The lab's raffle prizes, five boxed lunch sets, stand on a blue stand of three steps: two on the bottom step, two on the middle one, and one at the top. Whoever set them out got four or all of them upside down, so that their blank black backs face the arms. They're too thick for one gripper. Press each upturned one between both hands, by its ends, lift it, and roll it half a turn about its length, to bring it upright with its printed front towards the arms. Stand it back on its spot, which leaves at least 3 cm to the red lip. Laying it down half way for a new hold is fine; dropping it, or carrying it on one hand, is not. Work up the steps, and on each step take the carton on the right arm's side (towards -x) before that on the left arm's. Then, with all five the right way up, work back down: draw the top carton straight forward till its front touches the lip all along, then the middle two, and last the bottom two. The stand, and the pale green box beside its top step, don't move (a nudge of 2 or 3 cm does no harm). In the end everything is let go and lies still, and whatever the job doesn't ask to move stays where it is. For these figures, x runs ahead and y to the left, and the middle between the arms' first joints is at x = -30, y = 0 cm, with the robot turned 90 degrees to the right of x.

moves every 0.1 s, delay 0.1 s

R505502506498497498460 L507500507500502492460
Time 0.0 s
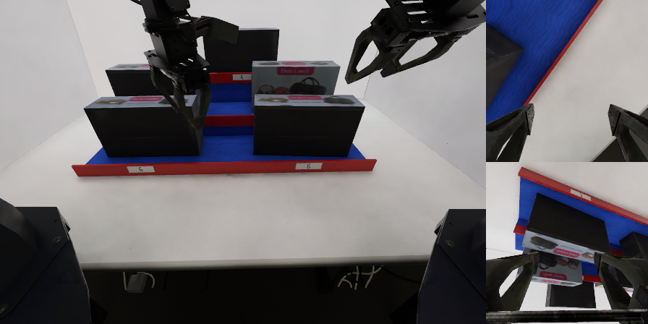C537 R553523337478581555408501461070 L478540336507599511556505417070

R510504511496495496460 L514499513500505484460
R517506520494492497460 L521498525503505474460
R519504527494488499463 L526497533507504468464
R521504531496487503476 L529496537511501468476
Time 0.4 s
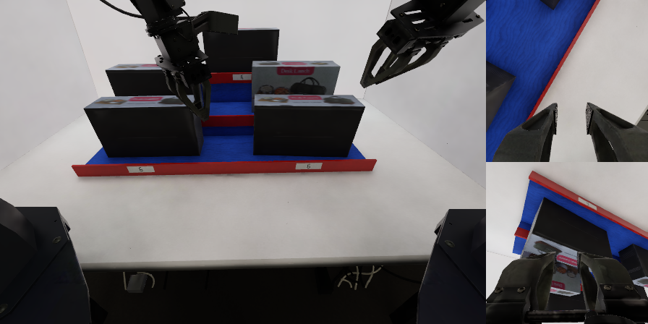C537 R557526340478585548413505452016 L484540340529595510547495412016

R519504532498487506494 L528495538514498471494
R518504532502487509500 L526495537515495477500
R516505531505487511500 L523496536515492481500
R516507531509489513500 L521498535515490486500
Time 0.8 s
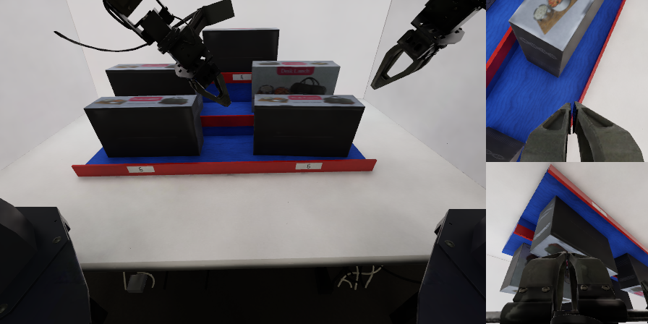C537 R565530349466585539424500435000 L495539352559577524541497409000

R515508531511489515500 L519499534514489490500
R513511531513491516500 L522499530513490494500
R510515529514493517500 L526498528512492496500
R506512524512497514500 L521497524509493498500
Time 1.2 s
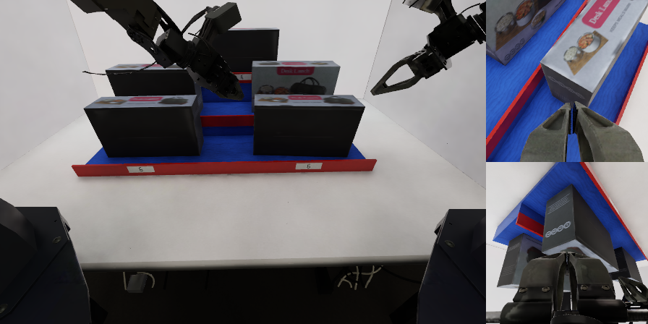C537 R571537358447574542436498423000 L502540363562565543549510413000

R503508518510499511500 L513497520506493499500
R501501512506500506500 L507495514503494499500
R500496508504500503500 L505493508501497498500
R499493506503500502500 L504492506
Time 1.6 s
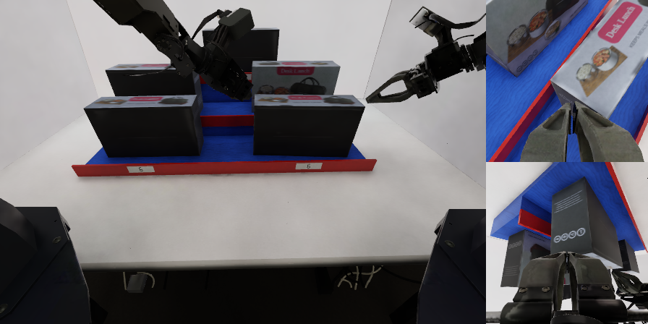C537 R572542362439564546438497422000 L505541368559563551554516418000

R500493505 L504492505
R500493505 L504492505
R500493505 L504491505
R499495503 L503493504
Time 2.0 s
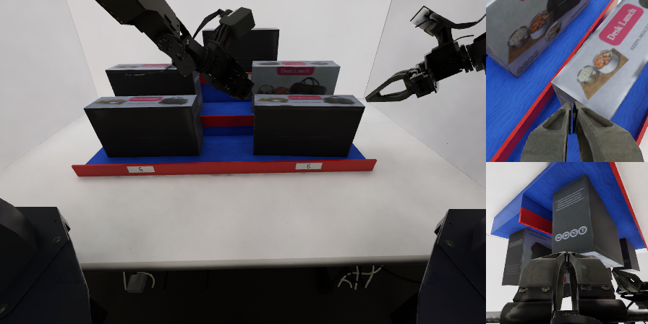C537 R572541363438563547438497422000 L506541368559563551555515418000

R499496502 L502495502
R500497501 L500496502
R500497501 L500497501
R500497500 L500497501
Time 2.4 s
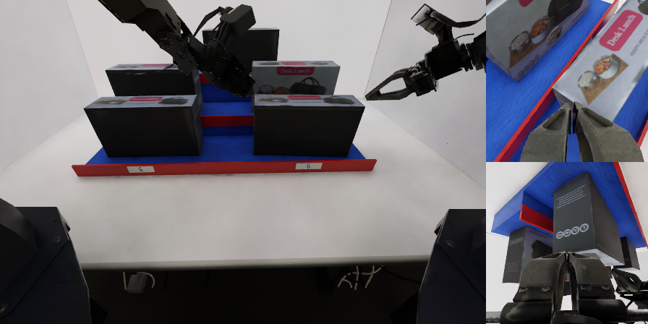C537 R572540363438562547438498422000 L506540369560562551555515418000

L500498500
L499498500
hold
hold
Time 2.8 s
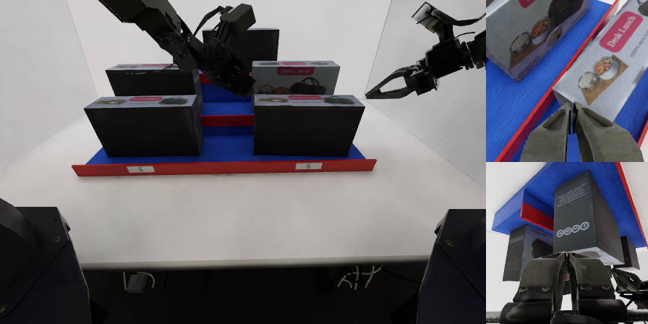C537 R572540363438562548438498421000 L506540369560562551555515418000

hold
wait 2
R498516500500496497500 L499517501500503504500
R495532500499491495500 L499535501500507507500
R494541500498489495500 L500545499499509508500
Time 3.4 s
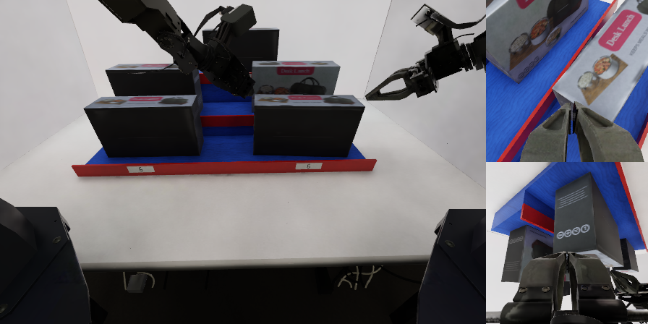C537 R572542363438563547440500420000 L507542369560563550552518416000

R493540501498489495500 L501543500499509507500
R493533501499491496500 L502535500499507505500
R493527500499492497500 L502528500499506504500
R484516498499492500500 L512516492500507501500
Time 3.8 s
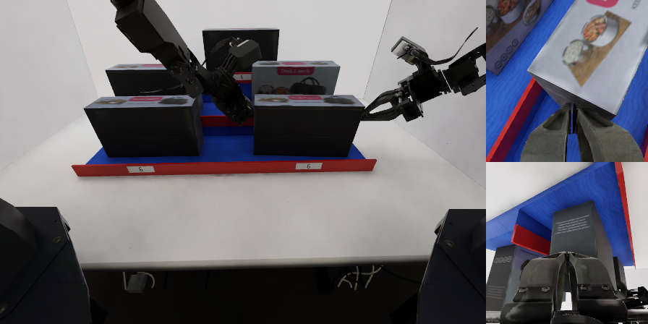C537 R571555364437568538451503413000 L507555368559568543541521411000

R475507496499491502500 L523506485501508499500
R462499492499489505500 L540497472501513496500
R446495488499485507500 L558491458501518494500
R448490488499487508500 L556486459501517493500
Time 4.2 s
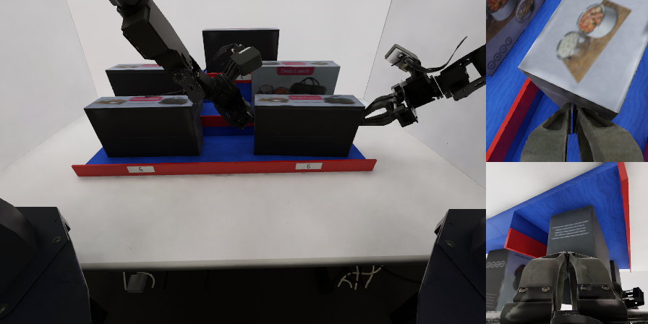C537 R570556364436567537452503412000 L508556368560567543539522411000

R450486488499488508500 L554482460501515492500
R450476486497491509500 L554471460500511490500
R450467485496494511500 L554460459498508488500
R451462483490500514500 L554450458492501483500
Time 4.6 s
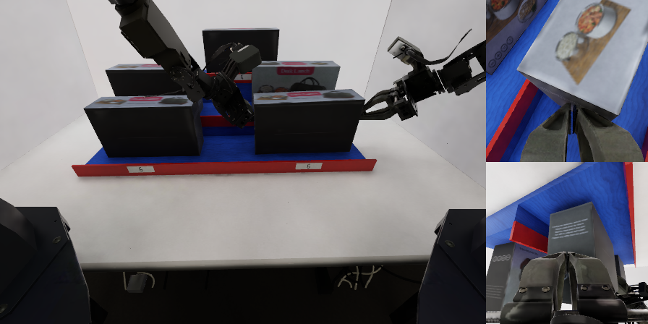C537 R570552366436565540448502414000 L508554368561567544543519412000

R452462480485505518500 L554447457487495479500
R453465478476511523500 L554448455478487473500
R455467478469516527500 L555450454471481468500
R455475479464518529500 L554459454465479465500
